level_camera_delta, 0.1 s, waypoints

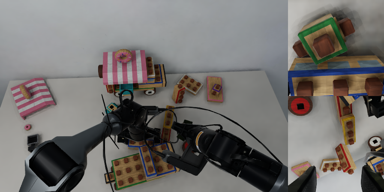R 134 584 248, -7 84 53, -91 -28 32, 44. L -11 760 290, 10 99 -1, 99 -11 -5, 98. Camera 800, 0 84 54, 100 0 0

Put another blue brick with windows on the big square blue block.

R499500500500499500501 L501503502501501504501
